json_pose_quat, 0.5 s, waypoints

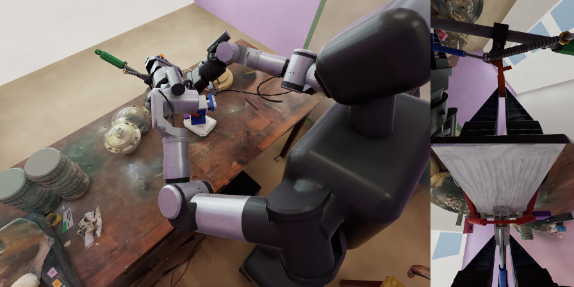R 627 1 206, 40 59 -71, -82 58 2, 28. L 654 30 402, 86 -44 -25, 49 63 59, 14. Camera 49 386 910, 37 -39 -85, -72 -69 0
{"right": {"position": [0.627, 0.001, 0.206], "rotation": [0.336, -0.421, 0.822, 0.184], "gripper": 0.028}, "left": {"position": [0.654, 0.030, 0.402], "rotation": [0.609, 0.424, 0.668, 0.059], "gripper": 0.014}}

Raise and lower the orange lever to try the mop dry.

{"right": {"position": [0.627, 0.001, 0.207], "rotation": [0.337, -0.421, 0.822, 0.184], "gripper": 0.001}, "left": {"position": [0.648, 0.023, 0.391], "rotation": [0.609, 0.458, 0.638, 0.113], "gripper": 0.000}}
